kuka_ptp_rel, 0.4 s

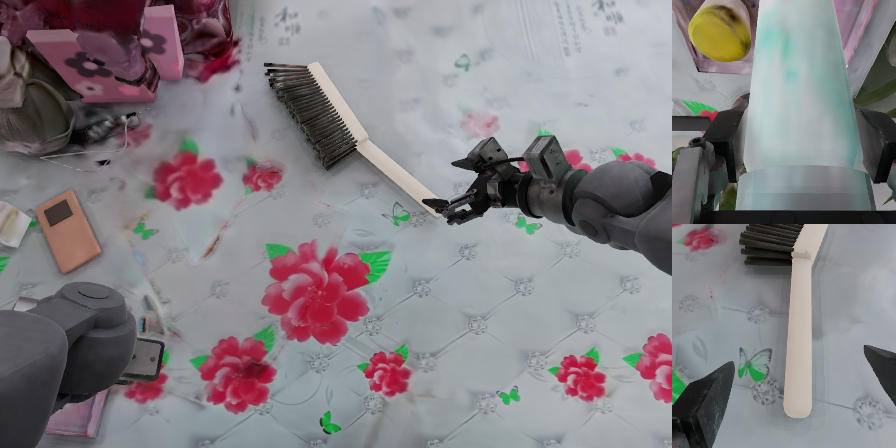R joints -116 -48 54 97 103 3 -16, 591 -114 92, 46 62 -64, 80 -60 0, 88. L joints 70 80 -23 -137 -56 28 35, 266 428 161, 5 56 -83, -100 4 -4, 57. Camera 154 2 855, 43 6 -90, 3 -100 -6

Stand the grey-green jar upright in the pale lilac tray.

R: GRIP(88.0)
L: PTP_REL {A1 0.44, A2 -1.29, A3 0.57, A4 -0.85, A5 3.88, A6 0.58, A7 1.13}
L: GRIP(16.7)
